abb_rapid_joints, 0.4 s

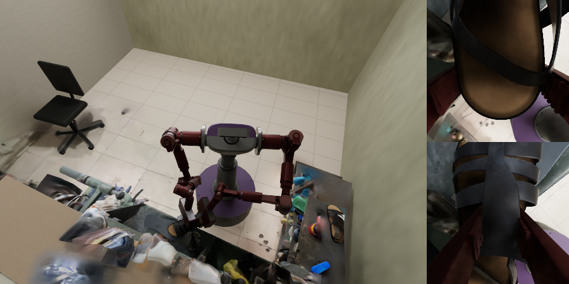R joints 148 -106 -91 -112 -32 127 46, 499 -264 96, 20 -18 -96, -87 -48 -9, 26. L joints -22 100 11 -89 -67 59 -40, 474 -178 67, 17 -40 -90, -92 -40 0, 69. Base. Camera 963 -58 1516, -62 -3 -79, -6 100 0
T_ROB_R: MoveAbsJ [148.3,-106.1,-90.5,-111.6,-32.5,126.9,46.0], vmax, fine, tool0;
T_ROB_R: g_MoveTo 26.2;
T_ROB_L: MoveAbsJ [-21.5,100.3,11.5,-88.9,-66.8,59.1,-39.8], vmax, fine, tool0;
T_ROB_L: g_MoveTo 69.2;
Set_base [0.0,0.0,0.0];

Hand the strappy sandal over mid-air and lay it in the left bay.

T_ROB_R: MoveAbsJ [148.8,-106.1,-90.5,-111.8,-32.6,127.8,46.3], vmax, fine, tool0;
T_ROB_R: g_MoveTo 40.0;
T_ROB_L: MoveAbsJ [-21.5,100.3,11.7,-88.9,-67.0,59.1,-39.9], vmax, fine, tool0;
T_ROB_L: g_MoveTo 45.0;
